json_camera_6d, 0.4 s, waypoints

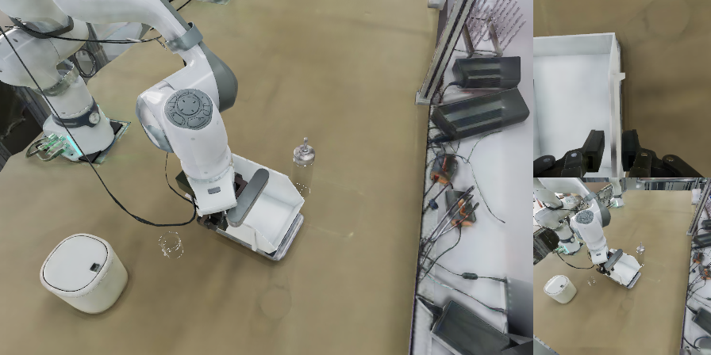R -90 92 830, 6 53 84, -48 76 -44, 19. Camera 836, -1 -61 -79
{"arm": {"position": [-0.090, 0.092, 0.830], "rotation": [0.875, 0.380, -0.300, -0.481, 0.756, -0.444], "gripper": 0.019}}

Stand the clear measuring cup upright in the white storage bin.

{"arm": {"position": [-0.116, 0.071, 0.792], "rotation": [0.906, 0.331, -0.264, -0.421, 0.776, -0.470], "gripper": 0.064}}
